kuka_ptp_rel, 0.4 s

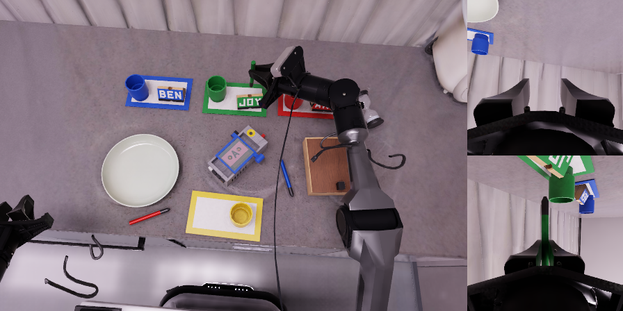R joints 7 143 -136 69 55 -80, 602 -60 153, 48 81 -33, -86 51 -2, 10. L joints 20 44 -42 -3 37 0, 239 382 203, 79 26 -56, -35 94 -5, 35. Camera 152 -26 762, 35 1 -94, 5 -100 1

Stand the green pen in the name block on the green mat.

R: PTP_REL {A1 0.04, A2 -0.09, A3 2.32, A4 1.44, A5 -0.77, A6 -2.47}
R: GRIP(0.0)
L: PTP_REL {A1 3.59, A2 0.42, A3 -1.25, A4 1.76, A5 1.04, A6 -0.30}
L: GRIP(36.3)
